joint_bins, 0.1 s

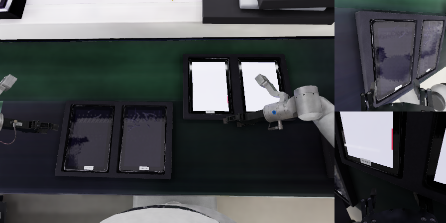R joints 38 65 -59 -89 122 62 -11, 365 -217 46, 0 61 -79, 0 -79 -61, 70. L joints -62 88 80 -80 -74 68 -54, 317 422 139, 7 -59 -81, 1 -81 59, 70. Camera 147 1 855, 31 3 -95, 1 -100 -3

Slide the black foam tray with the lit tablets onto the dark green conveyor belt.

127 129 128 125 127 124 127 254 127 128 129 128 128 128 128 255
